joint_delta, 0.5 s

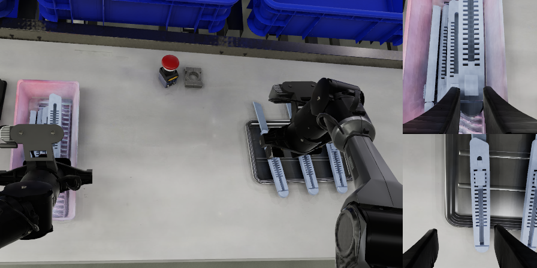R joints -10 101 -71 8 60 -17, 343 -333 102, 8 8 -99, 8 -99 -7, 47. L joints -48 95 -49 60 31 -96, 331 93 88, 60 -2 -80, -2 -100 1, 21. Camera 5 0 875, 43 -20 -88, -10 -98 18

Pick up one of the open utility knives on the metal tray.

R504492503466479504501 L500501500504503500479
